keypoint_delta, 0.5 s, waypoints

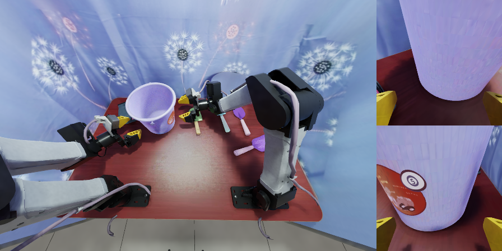R -41 419 350, -98 15 -9, -9 1 100, 93. L -261 416 250, 65 22 73, 75 -2 -66, 94. Camera 496, -1 86 51, 100 1 0

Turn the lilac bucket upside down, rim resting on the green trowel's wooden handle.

R463500499516497472490500477 L524501535514497453546498482
